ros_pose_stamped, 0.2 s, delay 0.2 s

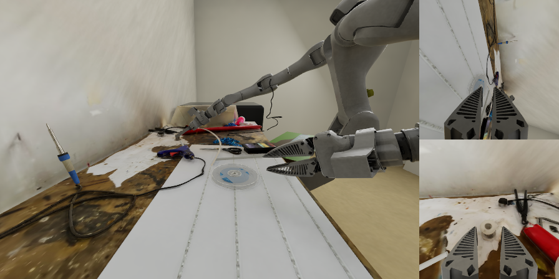R 817 -40 38, 79 19 -58, 23 -97 -1, 71. L 195 432 137, 90 -24 -38, 36 -10 93, 30. Camera 176 886 327, 39 -88 -28, -91 -41 -1
right_pose: {position: {x: 0.8173, y: -0.0401, z: 0.0378}, orientation: {x: -0.883, y: -0.099, z: -0.455, w: 0.055}}
right_gripper: {position: 0.0706}
left_pose: {position: {x: 0.1947, y: 0.4323, z: 0.1370}, orientation: {x: 0.657, y: 0.506, z: 0.340, w: 0.443}}
left_gripper: {position: 0.0296}

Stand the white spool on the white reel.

right_pose: {position: {x: 0.8294, y: -0.0346, z: 0.0287}, orientation: {x: -0.881, y: -0.102, z: -0.458, w: 0.053}}
right_gripper: {position: 0.0712}
left_pose: {position: {x: 0.1947, y: 0.4323, z: 0.1371}, orientation: {x: 0.657, y: 0.506, z: 0.339, w: 0.444}}
left_gripper: {position: 0.0335}
